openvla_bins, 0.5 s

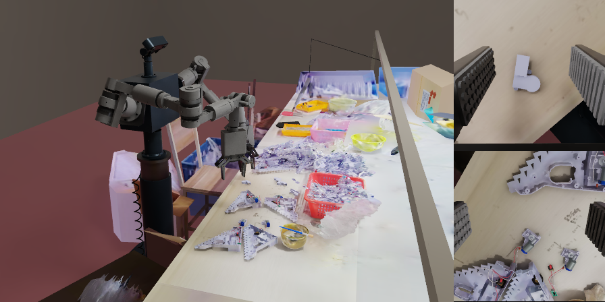R 26 105 1718, -1 94 34, 94 -12 33, 78. L 96 81 1997, 13 99 11, -86 17 -48, 54. Camera 848, 0 -94 -34

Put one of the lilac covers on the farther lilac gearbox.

128 128 128 128 128 128 255 126 143 141 129 141 132 178
